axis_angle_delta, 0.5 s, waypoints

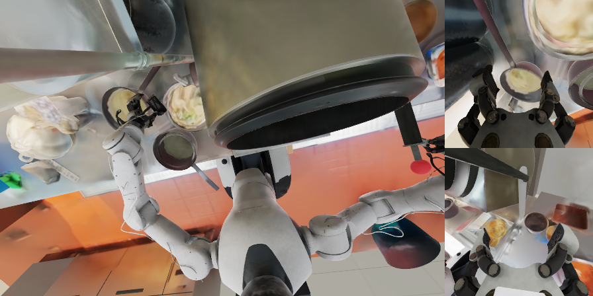R 353 -549 402, 84 48 -27, 49 -87 -1, 121. L 573 325 196, 34 -4 -94, -92 -20 -33, 90. Camera 641 -74 956, -39 18 -90, -28 -96 -7

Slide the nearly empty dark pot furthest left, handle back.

left position: -14.9 -1.4 1.1; rotation: -0.17 0.26 -0.95 32.0; gripper: 9.0
